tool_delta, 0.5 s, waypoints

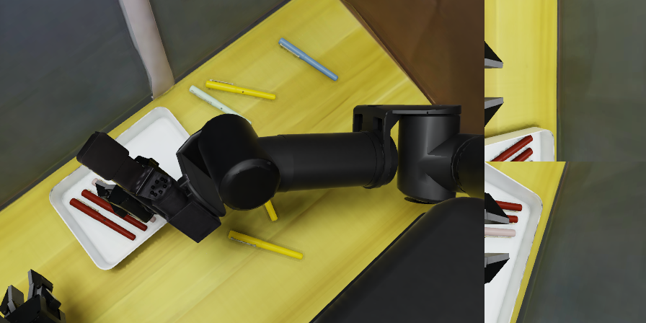R -210 728 137, -65 70 31, 50 8 86, 31. L -339 743 -35, -44 71 55, 78 -1 63, 31. Camera 857, 0 98 22, 100 0 0

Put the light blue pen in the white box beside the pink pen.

R497634516502512515501 L500500500500500500499
